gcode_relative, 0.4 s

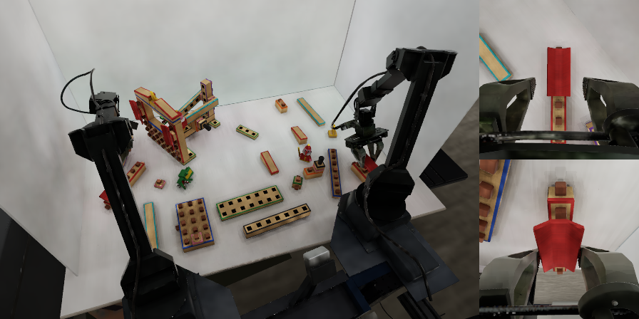R 186 -453 79, -48 -1 -87, 1 -100 1, 43. L 453 367 147, -33 33 -89, 70 72 1, 56. Camera -220 190 828, 60 -24 -76, -38 -92 -1

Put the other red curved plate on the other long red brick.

T1 G91 G1 X0.1 Y-0.5 Z-0.5 A0.0 B0.0 C0.0 S0.0
T2 G91 G1 X0.0 Y0.0 Z0.0 A0.0 B0.0 C0.0 S55.7
